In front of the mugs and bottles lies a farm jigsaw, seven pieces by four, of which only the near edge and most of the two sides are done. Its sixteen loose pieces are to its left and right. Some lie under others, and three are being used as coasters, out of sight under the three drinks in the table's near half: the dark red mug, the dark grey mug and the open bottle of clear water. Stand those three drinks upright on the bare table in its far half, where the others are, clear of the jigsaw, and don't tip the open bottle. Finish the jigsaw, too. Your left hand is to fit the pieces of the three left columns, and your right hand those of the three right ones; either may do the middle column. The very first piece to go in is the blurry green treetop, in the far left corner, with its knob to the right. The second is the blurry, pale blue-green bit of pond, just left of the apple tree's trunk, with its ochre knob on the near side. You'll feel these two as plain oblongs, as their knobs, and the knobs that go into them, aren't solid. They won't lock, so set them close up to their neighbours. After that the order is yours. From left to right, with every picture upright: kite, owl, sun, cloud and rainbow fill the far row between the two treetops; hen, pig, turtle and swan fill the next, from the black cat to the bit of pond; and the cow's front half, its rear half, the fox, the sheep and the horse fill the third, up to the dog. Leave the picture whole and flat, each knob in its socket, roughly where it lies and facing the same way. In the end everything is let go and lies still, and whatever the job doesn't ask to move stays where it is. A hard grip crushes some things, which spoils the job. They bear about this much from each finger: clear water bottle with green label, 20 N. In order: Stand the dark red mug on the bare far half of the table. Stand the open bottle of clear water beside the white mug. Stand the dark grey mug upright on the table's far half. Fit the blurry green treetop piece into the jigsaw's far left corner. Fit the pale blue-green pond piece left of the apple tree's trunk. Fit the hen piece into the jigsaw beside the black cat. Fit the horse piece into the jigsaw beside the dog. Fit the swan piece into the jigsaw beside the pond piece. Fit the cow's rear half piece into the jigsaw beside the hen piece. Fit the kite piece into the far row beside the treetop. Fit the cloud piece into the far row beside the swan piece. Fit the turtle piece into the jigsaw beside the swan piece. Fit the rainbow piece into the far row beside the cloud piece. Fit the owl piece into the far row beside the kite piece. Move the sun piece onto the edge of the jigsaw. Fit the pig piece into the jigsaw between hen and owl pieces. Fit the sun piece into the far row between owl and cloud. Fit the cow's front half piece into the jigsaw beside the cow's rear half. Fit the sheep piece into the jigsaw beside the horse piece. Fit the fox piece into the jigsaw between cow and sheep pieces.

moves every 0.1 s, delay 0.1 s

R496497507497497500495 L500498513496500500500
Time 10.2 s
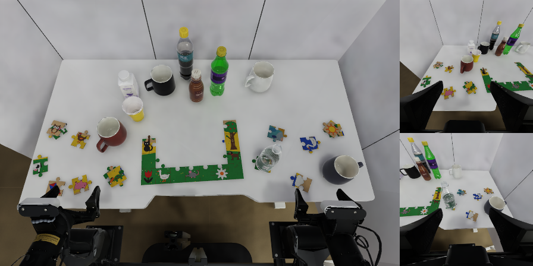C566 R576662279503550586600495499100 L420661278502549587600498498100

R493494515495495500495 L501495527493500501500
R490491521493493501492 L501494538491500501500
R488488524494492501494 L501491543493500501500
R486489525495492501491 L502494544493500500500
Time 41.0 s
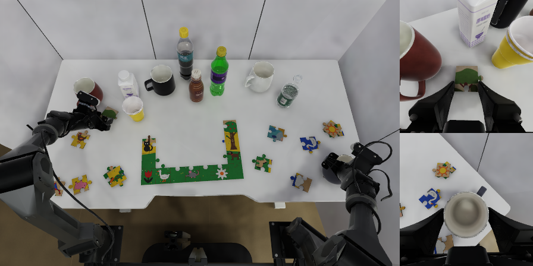C566 R617696304535583543578499437088 L410707354527581551589499454049

L500495501
L500498501
hold
hold
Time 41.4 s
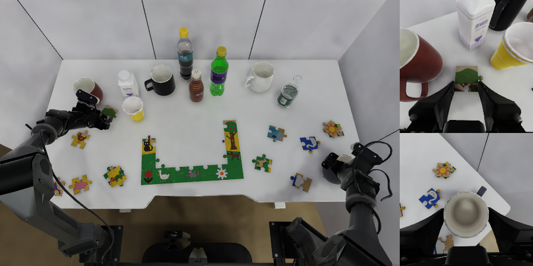C566 R617696304535583543578499437088 L410705354528581552588500453049

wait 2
R500495500 L505500498
R500491500 L510500496
R500482503501499499490 L512501493
R500473506503497498490 L515502492
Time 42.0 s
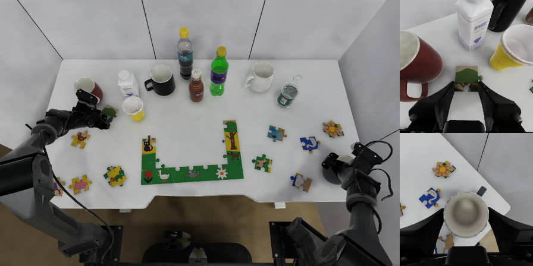C566 R617696303534585540578499437088 L412704353528581552588500452049

R501469518504493496490 L515503492
R504466530506491495490 L515502493
R506470539507490494490 L515503493
R506477542507489495490 L515502493
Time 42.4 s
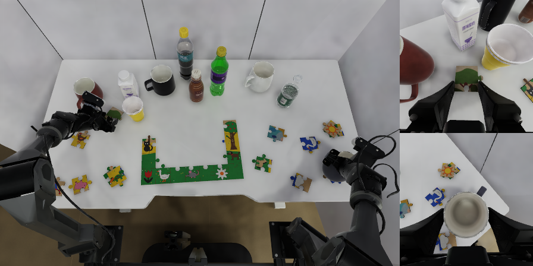C566 R616691307531586542581499442088 L417704351528581551587500451049

R505483542506489496490 L515502493
R505483543506489496490 L514502493
R506482545507490495490 L514502493
R507480545508491495490 L514503493
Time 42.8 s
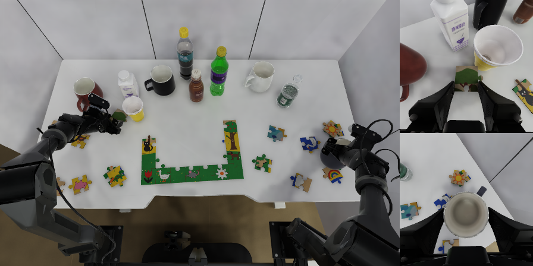C566 R615691319524586545589500453088 L422704349528581551587500451049

R507481545508491495490 L515502493
R507480546508491495490 L515503493
R507480546508492495490 L514502493
R507479546508492495490 L514503493
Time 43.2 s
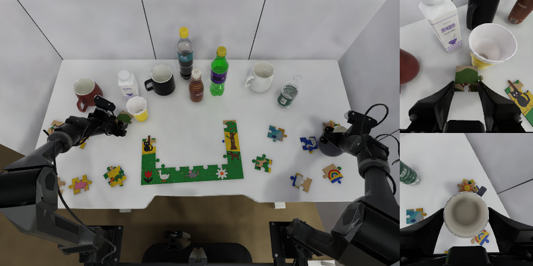C566 R615691329519586547592500462088 L426704347528581551587500451049

R506479545508492495490 L514502493500495500500
R505479544508493495490 L514503493500493500500
R504480544508493496490 L513502493500491499500
R504480543507493496490 L512503492500490500500
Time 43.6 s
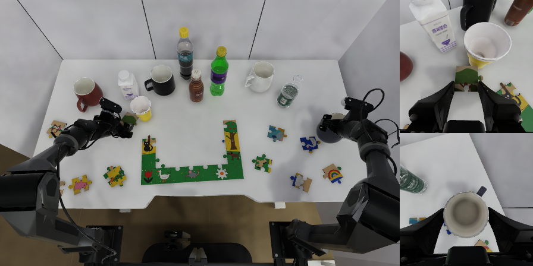C566 R616691341516585550595500470088 L431704346527581552589500455049

R504480543507493496490 L512503492500490500500
R504479542507493496490 L512503492500490501500
R503479542507494497490 L511503493500490501500
R503478542507494497490 L511503493500490501500
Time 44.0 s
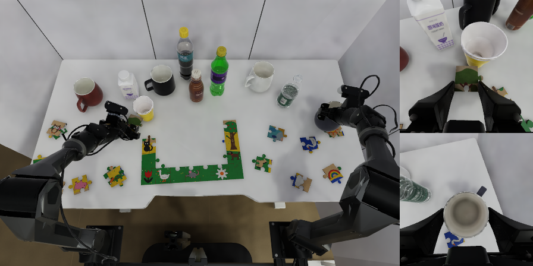C566 R616691354512584552598500478088 L437705343521581554594499466049

R503478542507494497490 L511503493500490501500
R502477542507494497490 L512502493501491501500
R502477542507494497490 L511502495501492499500
R502477531507496497490 L510501497502493500500
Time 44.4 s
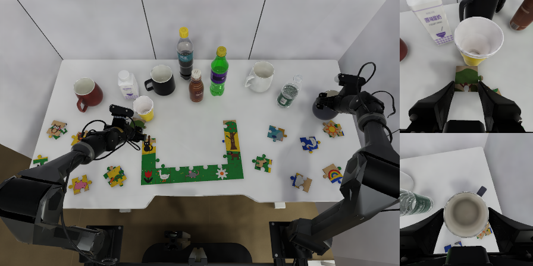C566 R616691366508584553599500485088 L440705341514582555597500476049

R502476531507496497490 L512501496502493500500
R502480533507496497490 L514502495502492499500
R502482539506495497490 L515504492501492499500
R501486540505495498490 L515506491500491499500
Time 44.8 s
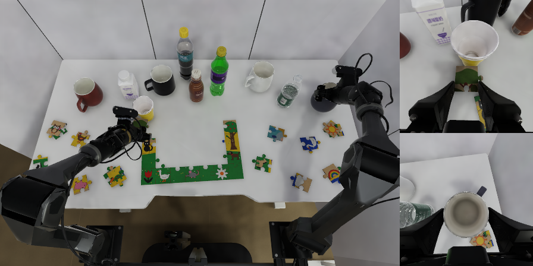C566 R616692374506584554599500489088 L443705341509580559599500485049

R501487538505495498490 L514507490499492500500
R501484528505496498490 L509508491498494500500
R501484523505496497490 L507510492498495501500
R502484522505497497490 L506512493498495501500
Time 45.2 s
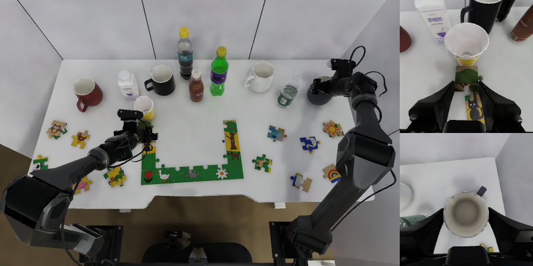C566 R616696382502586552600501493088 L447704340505580560600499492049

R502483520506497497490 L506511494498496501500
R501487515506498498490 L505511494498495501500
R501490509505499498490 L505511494498495501500
R500492508505499498490 L506511495498495501500
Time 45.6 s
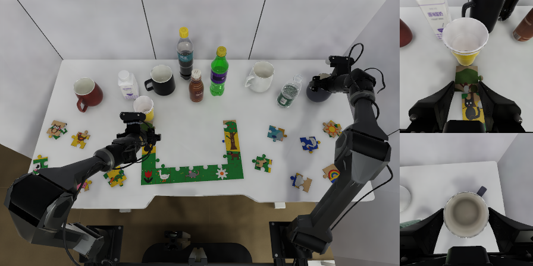C566 R616697385502585552600501496088 L449706338502580560600499499049

R500492507505500498490 L504509497499497501500
R501494507505500498490 L504508497499498501500
R500497506504500499490 L504508497499498501500
R500500505504500499490 L505509496498497501500
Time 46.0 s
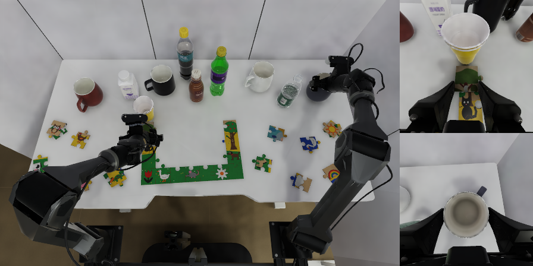C566 R616697386502584554600500496088 L450707337499580560600499504049

R500502504503500499490 L505509497498497501500
R500501503 L504507497
R499501502 L502507497
R499501502 L501507497
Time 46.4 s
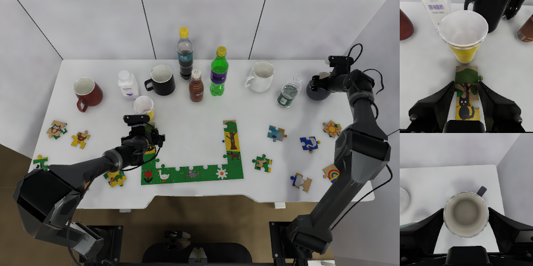C566 R617697387502583555600499497088 L451707337497580560600499506049

L501507497
L501507497
L501505498
L501503499
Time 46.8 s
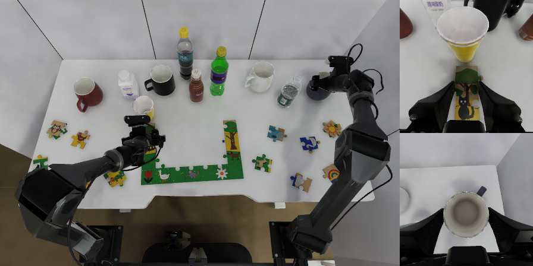C566 R617697387503583556600499496088 L451708337497580560600500506049

hold
hold
hold
hold
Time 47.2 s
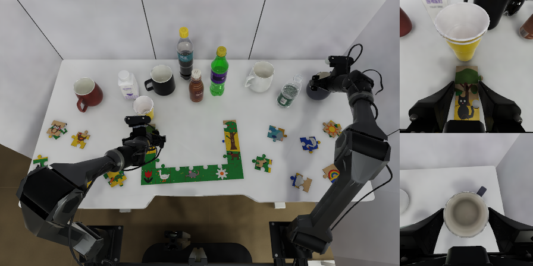C566 R617697387503582557600499496088 L451709337496581559600500507049

R499500499500500500514 L500502501
R499499499500500500513 L501504502
R499498499500499500510 L501503502
R501492502 L501501502
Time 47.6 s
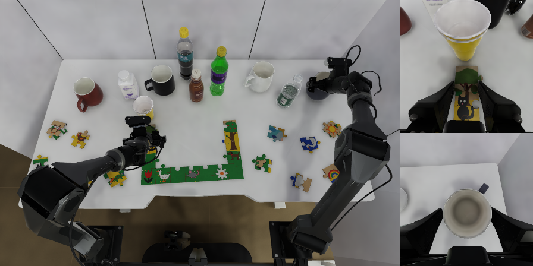C566 R616699387502583555600500496099 L451710337496581558600500507049

R501480497
R501472490
R501464484
R500460483
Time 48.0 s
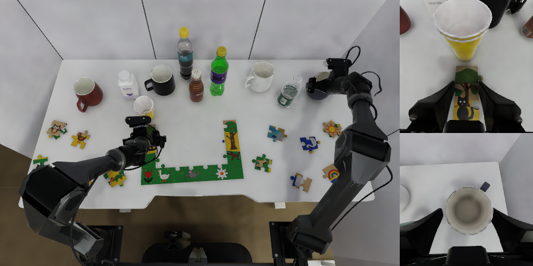C566 R615697385502583555600500497099 L451710337496581558600500507049

R501462484
R503472489
R504476489
R504478490
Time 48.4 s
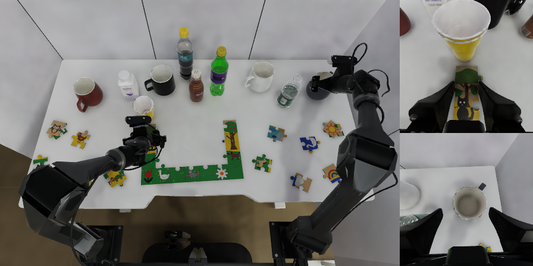C566 R614690382502583556600500497099 L452710337496581559600500507049

R503477489
R503477491
R503478491
R504479491
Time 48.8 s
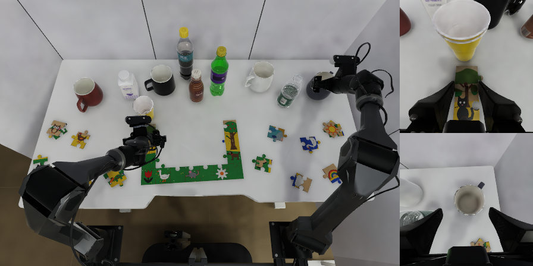C566 R614687379501583556600500497099 L452710337496581559600500507049

R504479491
R504480492
R504482494
R504484495
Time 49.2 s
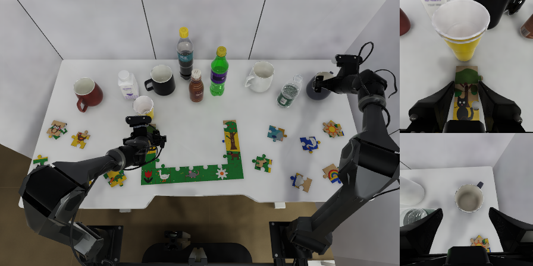C566 R614685378501583556600500497099 L452710337496581559600500507049

R504486496
R504486496
R504486496
R504486496
R504488497
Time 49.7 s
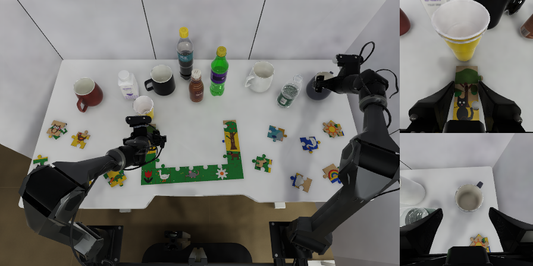C566 R614683377501583556600500497099 L452710337496581559600500507049

R503492499
R502496500
R501497501
R501498501
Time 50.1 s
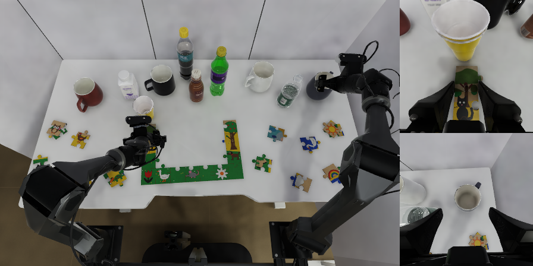C566 R615682377502583556600500497099 L452710337496581559600500507049

R501498501
hold
hold
hold
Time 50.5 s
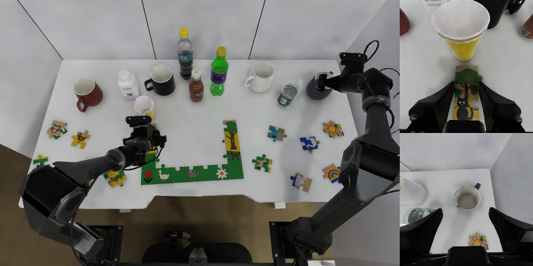C566 R615681377502582557600500497099 L452710337496581559600500507049

hold
L500500500500500500514
L500500500500500500510
L500500500500500500505
hold
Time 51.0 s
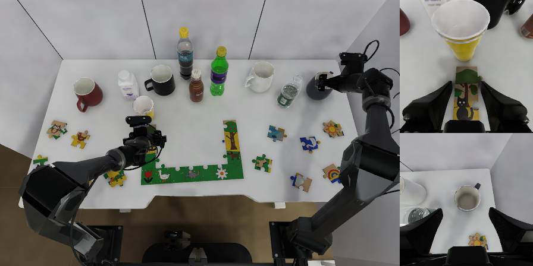C566 R615681377502582557600500497099 L452710337496581559600500507059

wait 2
L500499500
L500498500
L500487500
L499475499
L499477499
L497485499
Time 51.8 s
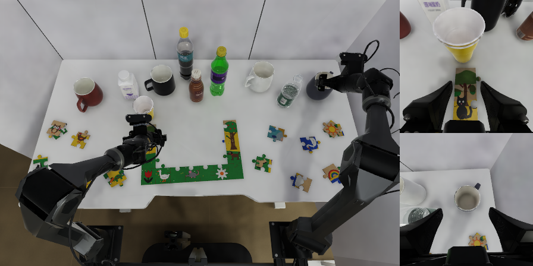C566 R615681377502582557600500497099 L452706338497581559600500505059

L497493499
L497495499
L498495499
L498495499
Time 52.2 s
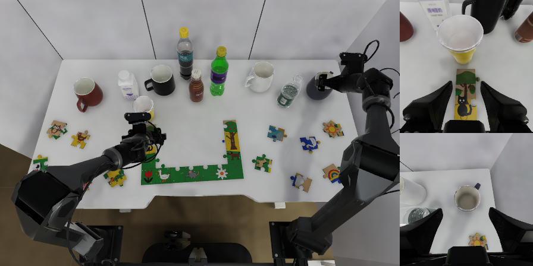C566 R615681377502582557600500497099 L452705337497581558600500506059

L498496499
L499498500
hold
hold
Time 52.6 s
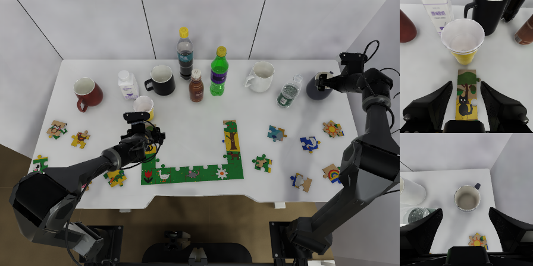C566 R615681377502582557600500497099 L452704337496581559600500507059

hold
R490502489497494500494 L489500499497502500500
R480504478494488500494 L478500499494504500500
R472506469491483500490 L469501499492505500507
R467507467490482501493 L469502497491506499507
R466507466490481501489 L470502497491507499508
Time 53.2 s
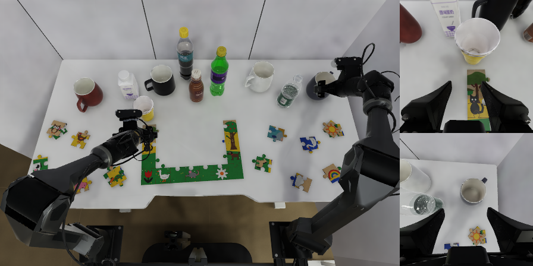C566 R609682369495587550599498512088 L442703337497585552600502504065

R465508466490481500492 L470501497491508499500
R465508466491481500489 L470500498492508499506
R463508467491481500492 L470498500492507500500
R464508466491480499489 L469497500492507500506
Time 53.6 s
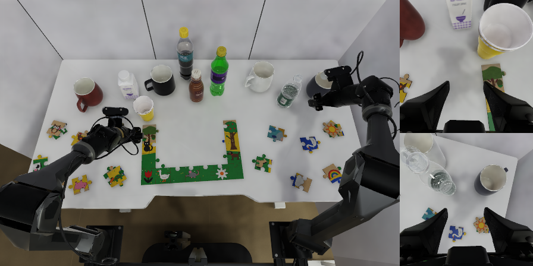C566 R600683358488591539595499532074 L432704335501591542600501495073

R464508466491480498493 L468497500492506500500
R465508465490480497500 L467498500492506501506
R466509465490480496500 L467499500491506501500
R466510465491480495500 L467501499491506501500
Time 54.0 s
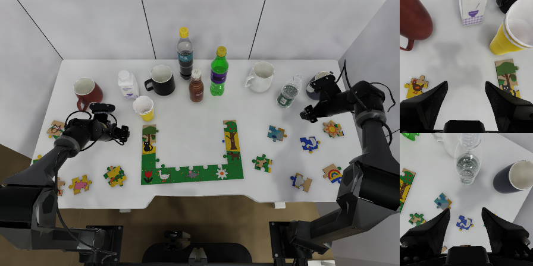C566 R590684347484594528586499552067 L421701335503594534599500489081

R467510464491480495500 L466504498490506501500
R466513466491480495500 L466506498490507502500
R466515468491481495500 L466506498490506502500
R467523478491481494500 L466506498490506502500
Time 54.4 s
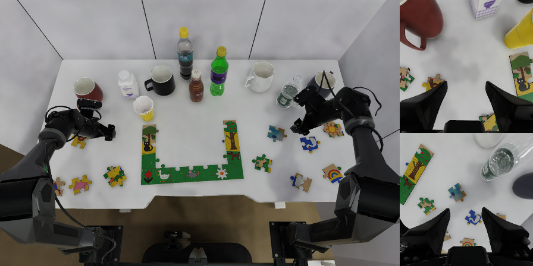C566 R581686338484597519574499567067 L411701335504597525599500483081

R470528487492481493500 L466506498490506502500
R475532499493480493500 L466508498489506502500
R480535508493481493500 L466510497489506502500
R488527509495487495500 L476509497492504502500
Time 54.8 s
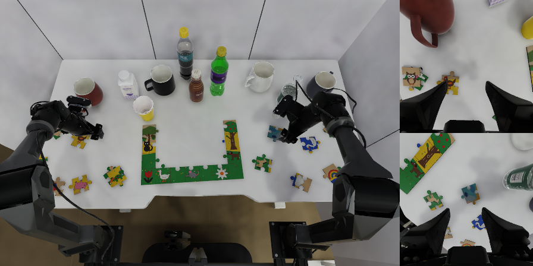C566 R571695334489599506555501583067 L399701335504599515597499477081

R491523512497489495500 L479510497493504502500
R492521513498489495500 L481511497494503503500
R492522514498489495500 L481512498494504503500
R493520511498491496500 L483511497495503502500
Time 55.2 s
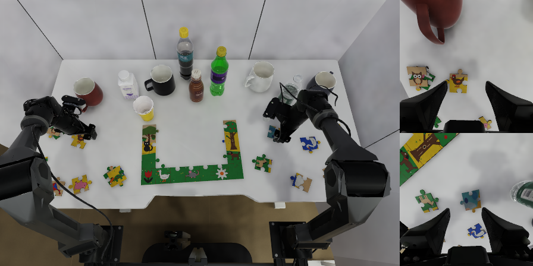C566 R569701338494600501545501589067 L394703335503600509596499473081

R494517509498492497500 L485510498495503502500
R495515508499492497500 L488510498495502502500
R495514507499493497500 L489510498495502502500
R495513506499493497500 L490510498495502502500
